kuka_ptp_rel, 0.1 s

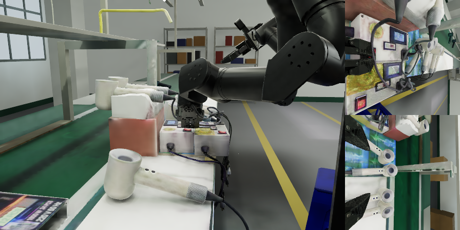R joints 7 -11 -45 -130 25 51 88, 377 -439 286, 74 33 -58, 39 -92 -2, 95. L joints 22 22 -14 -118 -13 21 -47, 309 30 91, 34 -75 -57, -91 -41 -1, 0. Camera -109 919 339, 47 -86 -21, -88 -48 -1

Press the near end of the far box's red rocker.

L: PTP_REL {A1 1.47, A2 0.86, A3 1.57, A4 -0.95, A5 0.89, A6 -0.69, A7 -0.44}
